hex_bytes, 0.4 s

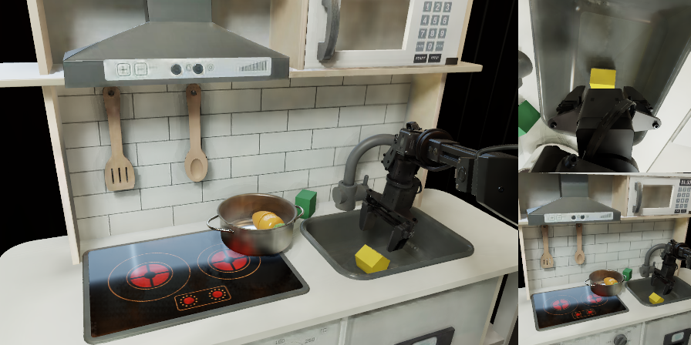R 202 339 582, -13 99 6, 52 12 -84, 50. Camera 416, 1 38 92, 100 -3 0

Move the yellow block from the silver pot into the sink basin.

78F8CB4FB7FA7FD803003
